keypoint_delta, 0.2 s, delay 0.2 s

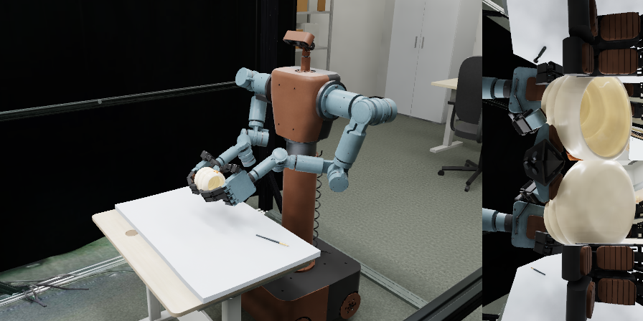R -129 703 1718, 56 -7 -83, 56 -71 44, 90, tips -68 -60 116, -103 -167 116, -77 -177 113, -14 -81 61, 5 -92 53. L -103 700 1677, -56 6 83, -54 73 -42, 94, tips -73 63 114, -98 173 112, -72 182 109, -12 82 61, 8 92 53. Camera 884, 0 34 94, 100 0 0

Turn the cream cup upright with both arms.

R508503500479518478520460522t491510506i489482491m486476488r500500500l500500500 L503493498517488507480533488t501500500i500499500m500500500r500500500l500500500
